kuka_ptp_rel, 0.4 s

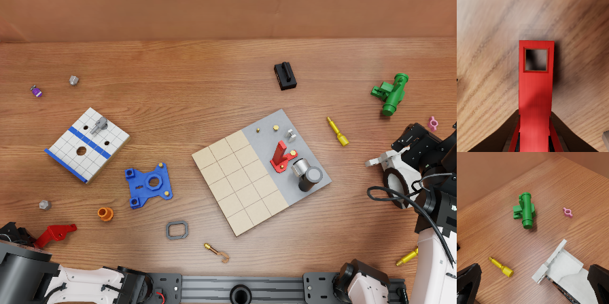R joints -27 55 51 -32 -2 13, 286 -384 260, 74 -35 -58, -53 -83 -18, 94. L joints 76 106 64 -55 7 -52, 97 518 33, 10 -15 -98, 80 59 -1, 22. Camera 25 33 888, 36 0 -93, 0 -100 0

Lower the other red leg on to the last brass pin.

L: PTP_REL {A1 -0.03, A2 0.16, A3 -0.02, A4 0.24, A5 -0.34, A6 0.07}
L: GRIP(0.0)
